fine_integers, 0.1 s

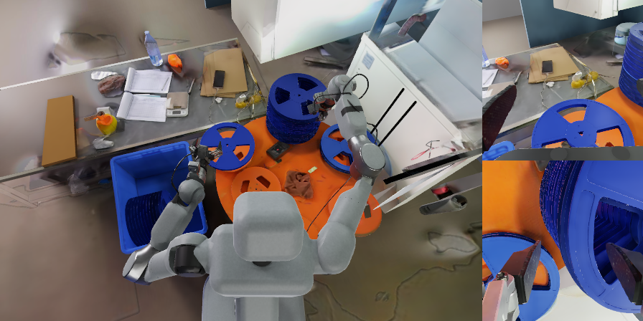R 733 -308 295, 27 9 -96, 91 30 29, 62. L 539 210 370, 95 -15 -26, -15 -99 0, 100. Camera -136 49 1463, 46 1 -89, 1 -100 -1
73337,-30834,29471,17238,23926,3491,6157,53873,21005,36988,24194,-1832,18473,10040

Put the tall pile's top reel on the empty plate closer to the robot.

73730,-30814,28668,17222,23916,3481,6240,53873,21005,36988,24194,-1832,18473,10040
